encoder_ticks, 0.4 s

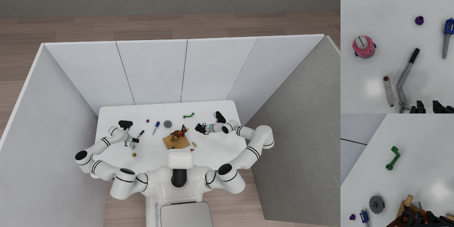R joints 50 55 -160 -93 102 21 72, 396 -188 153, 34 40 -85, -55 -64 -53, 11. L joints -31 -67 -52 -95 -73 61 154, 337 268 108, 18 -15 -97, -20 -97 11, 21. Camera -120 43 1356, 48 -3 -88, -4 -100 1
2622,2678,232,985,3207,2288,2868,11,1694,1287,1456,971,1220,2738,3798,21

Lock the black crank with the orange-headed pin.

2566,2767,342,1096,3370,2393,2762,0,1633,1272,1476,1075,1204,2822,3730,20
